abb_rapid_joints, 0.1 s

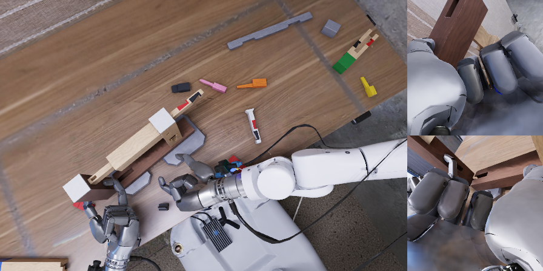R joints -10 -52 -88 -117 -155 11 -6, 487 45 81, 91 27 -30, 33 -93 15, 62, tips -28 -128 240, -27 -198 240, -4 -138 138, 19 -142 130, 32 -145 124. L joints 62 24 6 -64 -162 64 14, 523 219 131, 87 9 49, 8 -100 5, 40, tips -51 143 230, -50 192 231, -18 138 131, 4 142 127, 22 145 123. Camera 386 2 768, 18 -11 -98, -54 -84 0
T_ROB_R: MoveAbsJ [-10.3,-51.8,-88.2,-116.9,-154.7,11.5,-5.9], vmax, fine, tool0;
T_ROB_R: g_MoveTo 62.0;
T_ROB_R: Set_thumb [-28.0,-128.0,240.1];
T_ROB_R: Set_index [-27.0,-197.6,239.8];
T_ROB_R: Set_middle [-4.0,-138.1,138.4];
T_ROB_R: Set_ring [18.6,-141.9,130.0];
T_ROB_R: Set_little [32.5,-145.1,123.9];
T_ROB_L: MoveAbsJ [62.4,24.3,6.1,-63.6,-161.6,64.4,14.4], vmax, fine, tool0;
T_ROB_L: g_MoveTo 39.9;
T_ROB_L: Set_thumb [-50.7,143.1,230.0];
T_ROB_L: Set_index [-49.5,192.2,231.1];
T_ROB_L: Set_middle [-18.4,138.3,130.6];
T_ROB_L: Set_ring [4.3,141.9,127.0];
T_ROB_L: Set_little [22.4,144.6,123.2];

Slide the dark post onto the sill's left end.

T_ROB_R: g_MoveTo 64.0;
T_ROB_R: Set_thumb [-27.9,-128.3,240.1];
T_ROB_R: Set_index [-26.6,-196.7,239.7];
T_ROB_L: MoveAbsJ [62.6,24.2,5.9,-64.1,-160.7,64.2,13.8], vmax, fine, tool0;
T_ROB_L: g_MoveTo 0.0;
T_ROB_L: Set_thumb [-51.1,142.5,230.1];
T_ROB_L: Set_index [-49.2,191.4,231.0];
T_ROB_L: Set_little [22.3,144.7,123.1];
